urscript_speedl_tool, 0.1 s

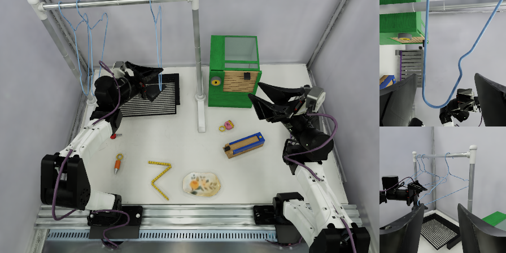R 167 549 425, -64 -56 53, 63 1 77, 45. L -131 653 570, 71 1 71, 2 -100 0, 84. Camera 980, -4 87 50, 100 4 0

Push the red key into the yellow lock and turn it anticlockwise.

speedl(in_tool([0.000, 0.000, 0.000, 0.00, 0.00, 0.00]), a=5) # right
rq_move(123) # right
speedl(in_tool([-0.066, -0.021, -0.104, 0.00, 0.00, 0.00]), a=5) # left
rq_move(10) # left
